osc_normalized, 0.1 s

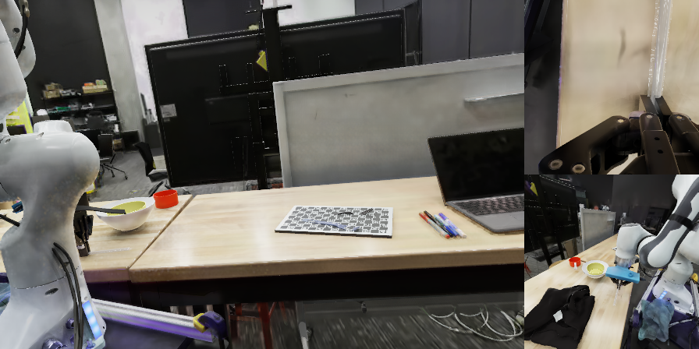R 233 195 15, -1 0 -100, 92 39 -1, 6. Camera -376 -596 375, 90 37 -23, 36 -93 -11

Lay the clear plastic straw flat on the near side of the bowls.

[0.002, 0.008, -0.003, 0.000, 0.000, 0.000, 0.92]
